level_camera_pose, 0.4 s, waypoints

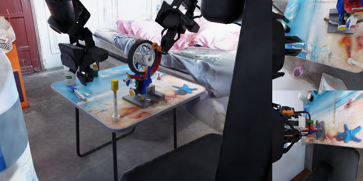R 115 236 955, -41 84 -35, 64 -1 -77, 5. L -210 377 961, 3 98 18, -64 16 -75, 26. Camera 461, 0 40 92, 100 0 0
R529559489459584465564499423005 L447594490503598518436516425026

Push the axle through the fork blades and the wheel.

R528559489464588469564499423000 L444597492496598520429511431026
